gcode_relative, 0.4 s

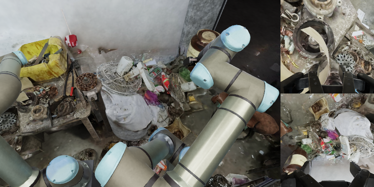R 375 -338 414, 48 2 -88, 0 100 2, 88. L 483 742 114, -12 9 -99, -83 53 15, 46. Camera -161 -45 1002, 56 -3 -83, -6 -100 0

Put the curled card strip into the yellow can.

T2 G91 G1 X-1.2 Y1.1 Z-8.5 A0.0 B0.0 C0.0 S42.5
